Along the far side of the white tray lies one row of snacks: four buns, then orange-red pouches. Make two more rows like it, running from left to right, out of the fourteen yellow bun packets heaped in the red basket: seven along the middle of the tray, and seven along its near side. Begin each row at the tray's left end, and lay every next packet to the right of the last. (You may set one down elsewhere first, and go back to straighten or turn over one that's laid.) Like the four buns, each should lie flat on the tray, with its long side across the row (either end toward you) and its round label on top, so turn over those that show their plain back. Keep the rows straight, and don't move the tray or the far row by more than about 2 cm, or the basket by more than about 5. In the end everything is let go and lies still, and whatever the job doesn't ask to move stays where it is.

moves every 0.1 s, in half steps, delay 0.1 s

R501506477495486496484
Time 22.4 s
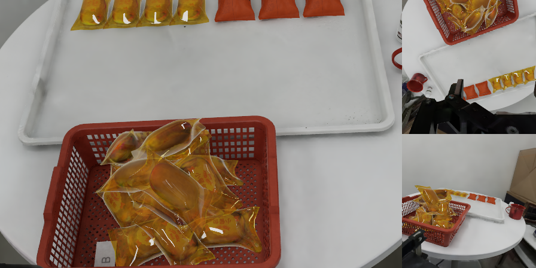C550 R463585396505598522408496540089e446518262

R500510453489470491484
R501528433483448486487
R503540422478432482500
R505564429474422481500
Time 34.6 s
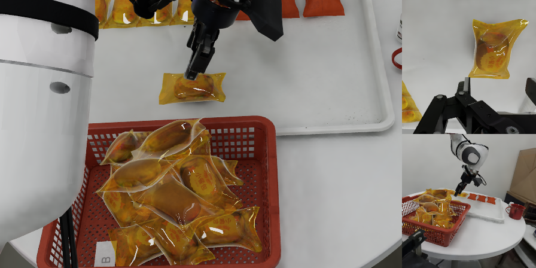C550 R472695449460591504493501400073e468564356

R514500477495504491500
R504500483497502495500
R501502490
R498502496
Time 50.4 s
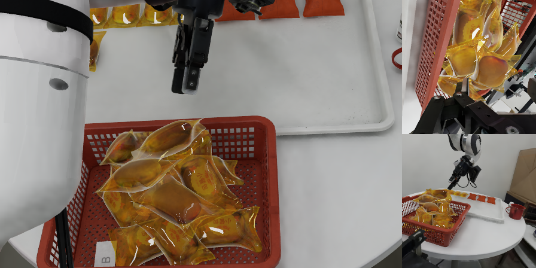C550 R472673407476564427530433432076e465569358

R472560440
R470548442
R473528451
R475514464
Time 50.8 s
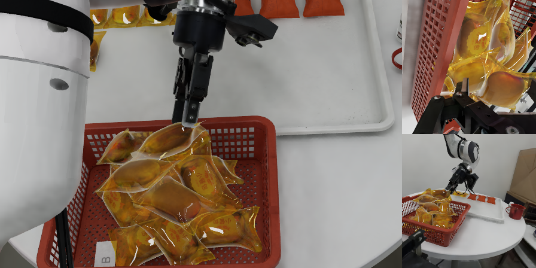C550 R470682401476562426529432433076e465569358

R476504472503502503460
R476500475503502503460
R478500476503502503460
R480504481503502503460
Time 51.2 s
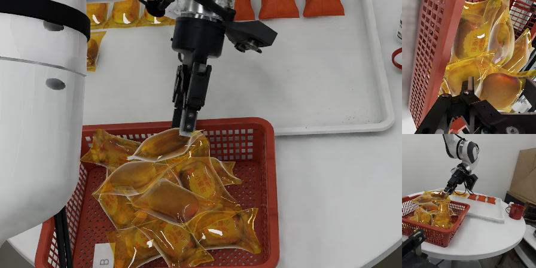C550 R470682398475562426529432433060e465567357

R480508486503502503460
R481508489503502503460
R482508487503502503460
R482506487503502503460
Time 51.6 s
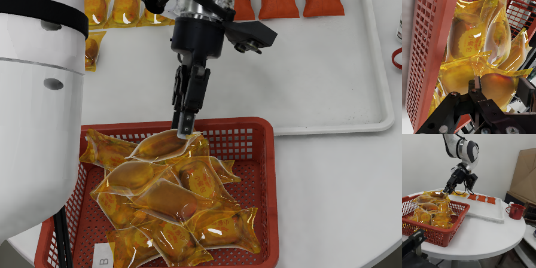C550 R470681398475562426529432433049e465566357

R480506486
R480504486
R480504486
R482502485
R480490483
R481478482
R485460490
R487444500
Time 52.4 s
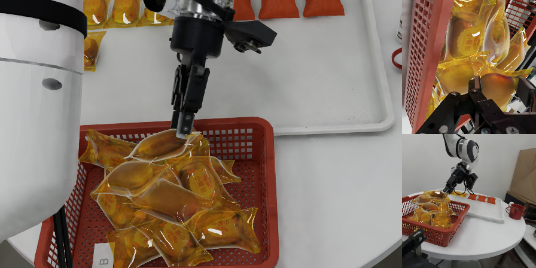C550 R469680397475562426529432433049e465565356

R491428508
R493416512
R491432508
R492454504
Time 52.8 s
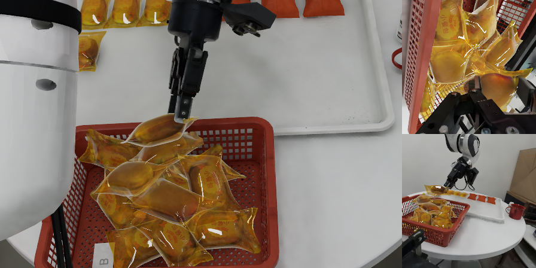C550 R470673400475564427529433432049e465562355

R491476495
R491486490
R491490490
R491490490
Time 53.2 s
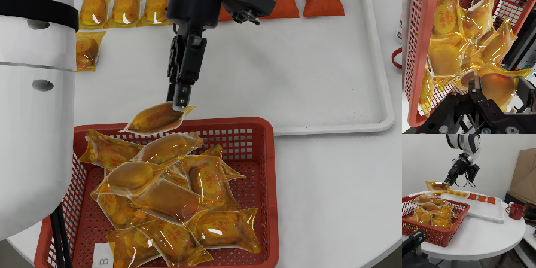C550 R470670401475564427529433431049e465560354

R492492491
R494492495
R497494495
R498494496
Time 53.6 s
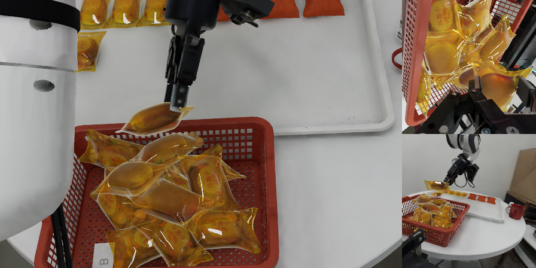C550 R469669400474563427529433432049e465560354

R498496496
R497496497
hold
hold
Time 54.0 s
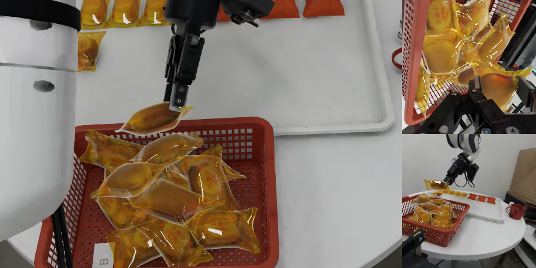C550 R469668400474563427529433432049e465560354

hold
hold
hold
R500504503
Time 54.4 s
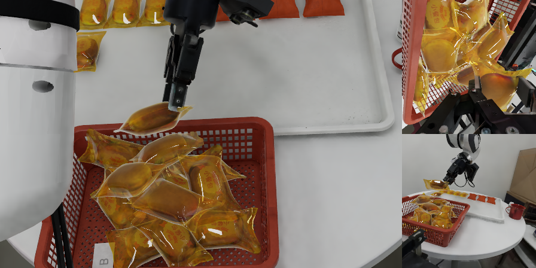C550 R468668399474563427529432432049e465559354

R500504503
R505492522507496482490
R510482542513494466490
R515482567520488441490
R519484583524482421490
R520490592527480411490
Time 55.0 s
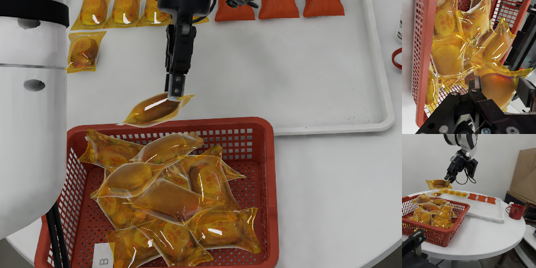C550 R469667405484570430518433428049e461557353

R522496596528480407490
R527502595531480406490
R532506597531482406490
R534516596533482408490
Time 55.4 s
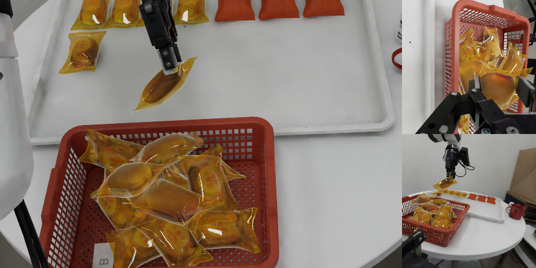C550 R470665417524577441496440420049e448555353

R536528595533482408490
R533544595534482406490
R529552594535480404490
R525564591535478404490
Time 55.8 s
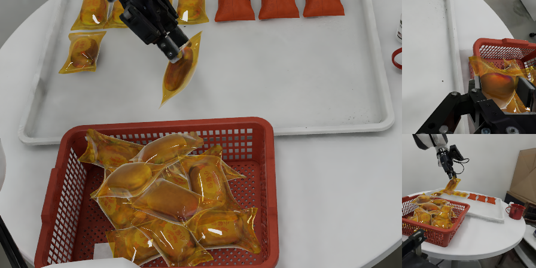C550 R473667427559567455479460411049e436561354

R521572590538476404490
R518584588537474409490
R514594587536474410490
R508592572525480435490
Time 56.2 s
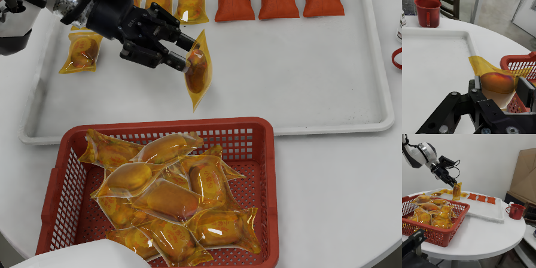C550 R476678434586542470474486404049e424579357

R502588557516484456490
R499566546509488474490
R495540540506492484490
R495518535505494488490
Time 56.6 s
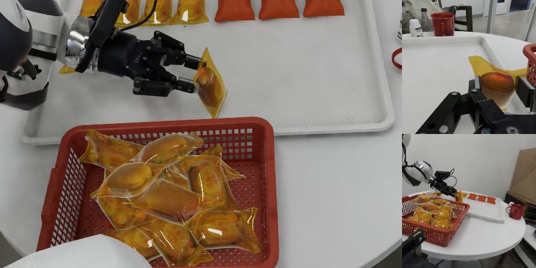C550 R478692438594526478478497402049e421600358

R494510532503496490490
R494504526502496491539
R492504522501496493539e516540500
R482500516501494493539
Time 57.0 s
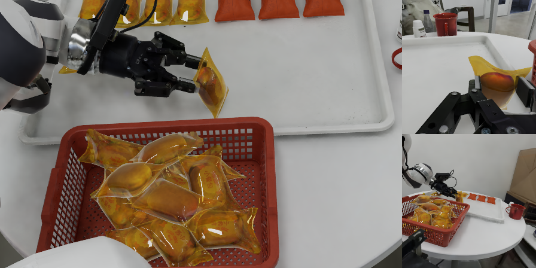C550 R478693440594525478478499402053e422606358

R473496514499494494532
R461490512499496494523
R454486508501496493514
R458486510501496493506
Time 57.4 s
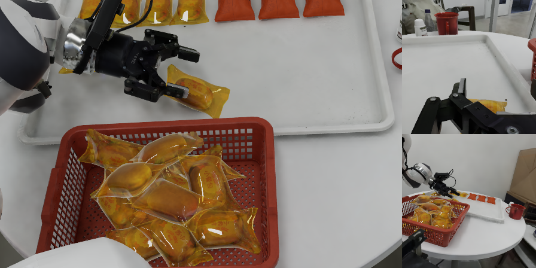C550 R475693441594526479478499402085e423607358

R464488509499496492500
R471476507501496508485
R477464509502496525485
R486470507506494552485
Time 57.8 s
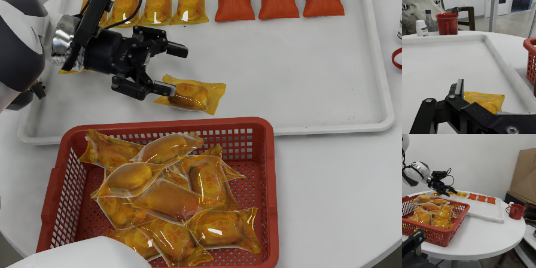C550 R471691442594527479479500402084e422604358

R494474498508496575493
R500484484507498592500
R500490472506496599500e612278481
R494496466507494602500e631304471
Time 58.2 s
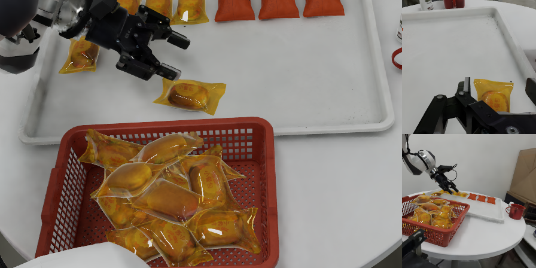C550 R472690446581557484481500402073e428583359

R490502465508492600500
R486506467509490599500
R483508473512488596500
R484512479514486595500
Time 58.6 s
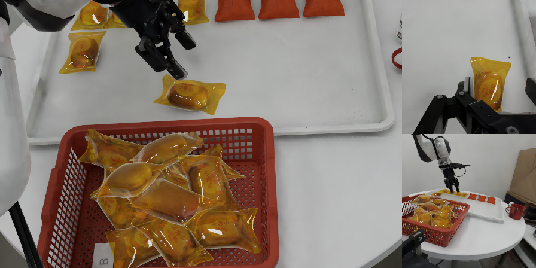C550 R472691445542590489482496402073e448561356

R487514484516486594500
R488518490518486588500
R491522495521486585500
R490520499517488558500
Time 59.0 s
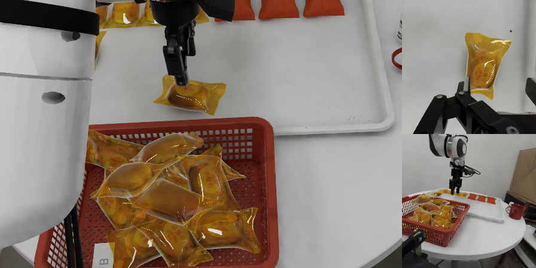C550 R470692442496600497486496401073e469556351

R489520507512490533500
R485520511507490514500
R477518515505492507500
R480516515505492504500
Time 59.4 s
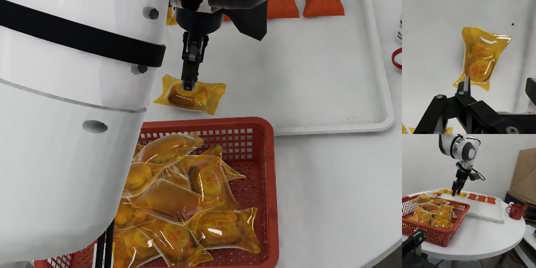C550 R471693441477597501488498401073e482557347

R491516514503494503500
R502516510503494500500
R505512509
R508508509
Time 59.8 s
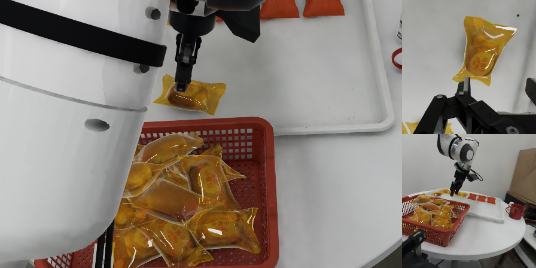C550 R468694441476597501491499400073e481558348

R508504509
R505500507
hold
hold
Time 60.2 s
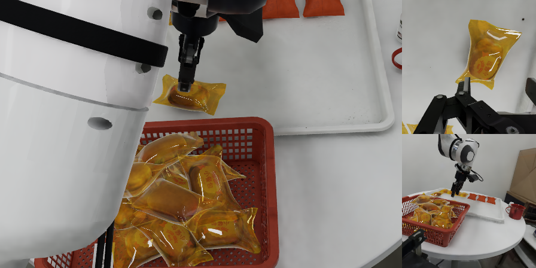C550 R469695443476597502492500400073e481559349

hold
R501500496
R501500496
R501498496
R499498494
R498498496
R498498496
R498498496
R498498496
hold
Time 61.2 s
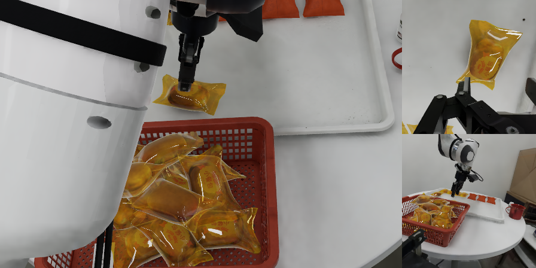C550 R469695443476597502492500400073e481559349

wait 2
R508514509500524500500
R515530523500548500500
R512560526500546497500
R501586527503536497500
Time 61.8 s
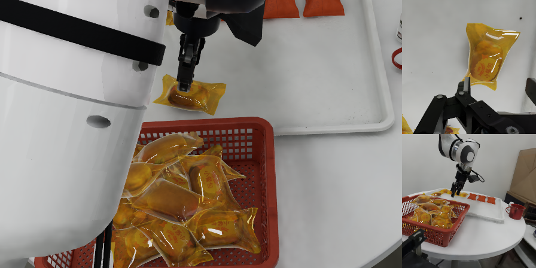C550 R470696443476597503481498402073e481560349

R490596525503520497500
R484598526504512498500
R488576527504508498500
R497552526504506498500
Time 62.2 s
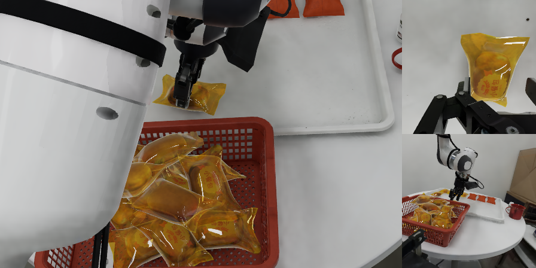C550 R468707443477597504471497404073e479566353

R504528524505506497460
R506512521505504497460
R507506516505504497460
R504504514505504497460
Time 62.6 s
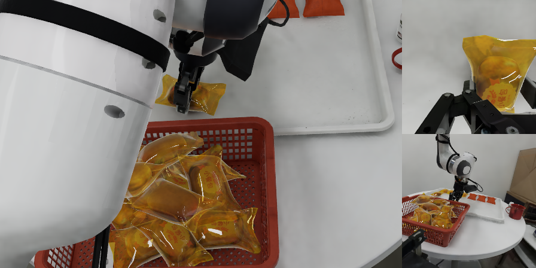C550 R468711445477597505471497404056e479571355

R504504511504504498460
R504504508504504498460
R504502508504504498460
R505502507504504498460
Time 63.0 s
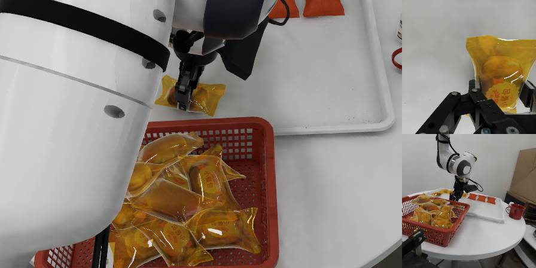C550 R468711445477597505471498404049e479570355

R503500505504504498490
R503500505504504498490
R505498504504504498490
R503498503504504498490
R504486498504504498490
R504476495504504498490
R506444499504504498490
R509414502
R506422499
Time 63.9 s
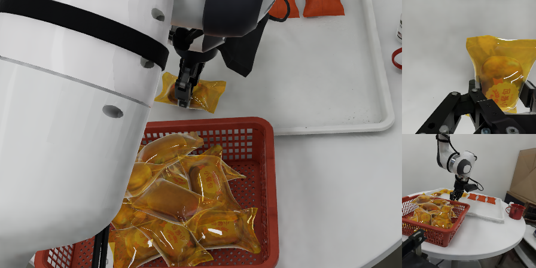C550 R469709446477597506470499404049e479569354

R503442490
R500468482
R498488480
R498494480
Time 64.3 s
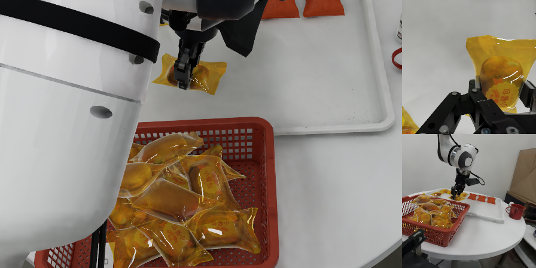C550 R470701448478597507470501405049e479564352

R498494483
R499492489
R499490494
R501492498
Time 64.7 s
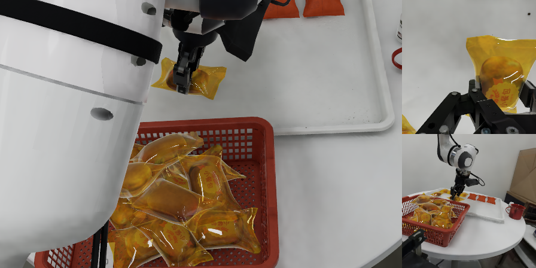C550 R469701446477597506469499405049e479563352

R500496500
hold
R500502503
R502504504
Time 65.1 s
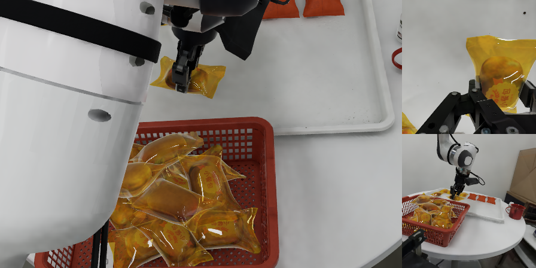C550 R469700445477597506469499405049e479562351

R503504505
R502504504
R502504504
R502504504
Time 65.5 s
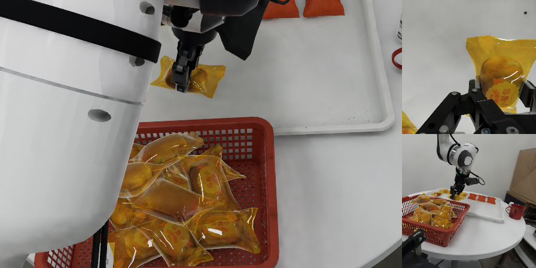C550 R469700445477597507469499405049e479562351

R500504503
R502504501
R502504501
R500504503
R500504503
R500504503
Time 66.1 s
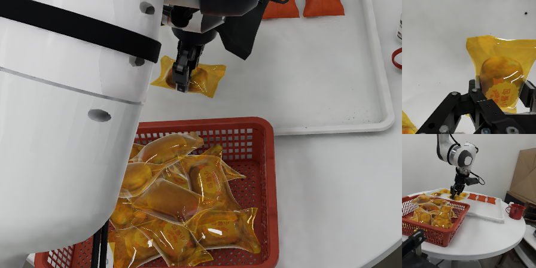C550 R469700445477597507469500405049e479562351

R500504503
R500504503
R500504503
hold
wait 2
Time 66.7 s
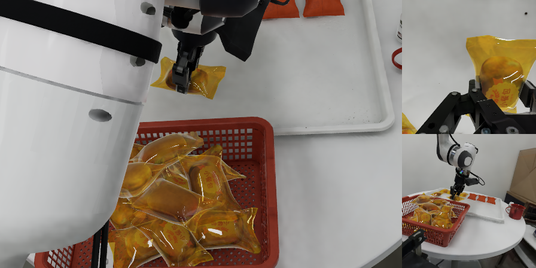C550 R469700445477597507469500405049e479562351

R502498504
R502498504
hold
hold
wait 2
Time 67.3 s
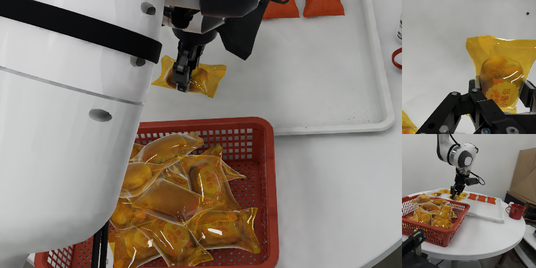C550 R469700446478597507469500405049e479562351

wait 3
R486488517498516496490
R472476537498532493490
R451478568499556492490
R433482590501574490490
R423488605503588490490
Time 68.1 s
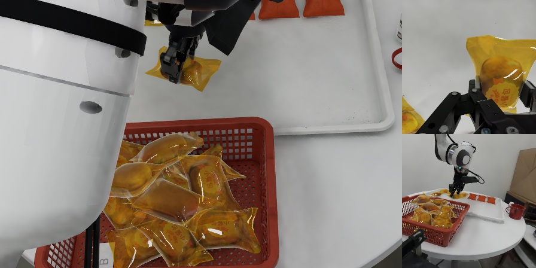C550 R466698451482598510452500412049e473563353

R418496614506594492490
R420504618509596495490
R425508622514598496490
R429510623517598498490
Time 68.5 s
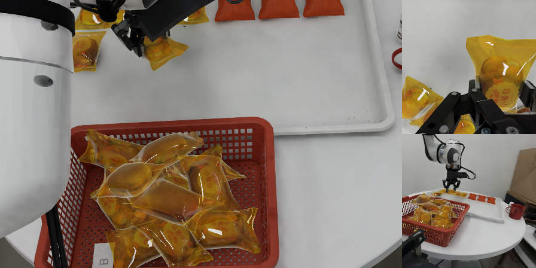C550 R453696466494598517418505442049e456567358

R432512626520598501490
R435524622520592504490
R438536618522586505490
R463560589515560504490
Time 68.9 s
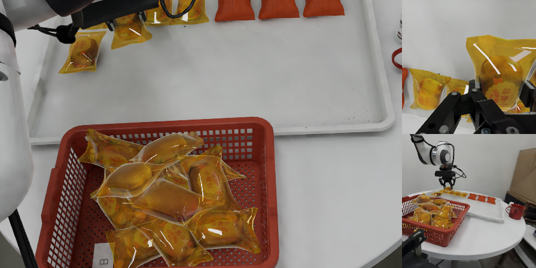C550 R441696482505596526401509488049e441580361

R484580560509534505490
R502578535505516504490
R514566524502508504490
R516542518501506506490
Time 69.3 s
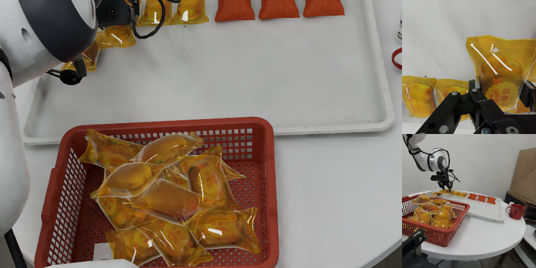C550 R436705490511595530401509506049e436597362

R511524515499504504490
R511514509498504506516
R510512503498504506516
R511514499498504506516
